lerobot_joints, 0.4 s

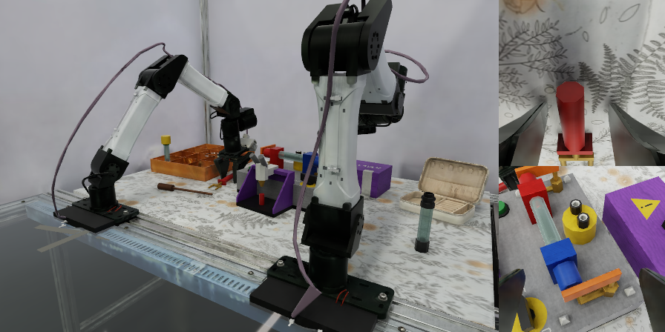R joints -1 86 52 12 -59 -18, 385 -171 211, 49 85 -18, 87 -50 -1, 92. L joints -15 126 94 -49 0 -16, 406 194 15, 17 0 -98, 1 -100 1, 50. Camera -482 -471 350, 81 53 -26, 55 -84 -1
{"right_j1.pos": -1.4, "right_j2.pos": 86.0, "right_j3.pos": 51.7, "right_j4.pos": 11.8, "right_j5.pos": -59.4, "right_j6.pos": -18.2, "right_grip.pos": 100, "left_j1.pos": -15.2, "left_j2.pos": 126.3, "left_j3.pos": 94.0, "left_j4.pos": -48.8, "left_j5.pos": -0.4, "left_j6.pos": -15.8, "left_grip.pos": 54}

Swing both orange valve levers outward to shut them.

{"right_j1.pos": -1.4, "right_j2.pos": 86.0, "right_j3.pos": 51.7, "right_j4.pos": 11.8, "right_j5.pos": -59.4, "right_j6.pos": -18.2, "right_grip.pos": 100, "left_j1.pos": -15.4, "left_j2.pos": 125.9, "left_j3.pos": 94.3, "left_j4.pos": -47.8, "left_j5.pos": -1.0, "left_j6.pos": -16.0, "left_grip.pos": 57}
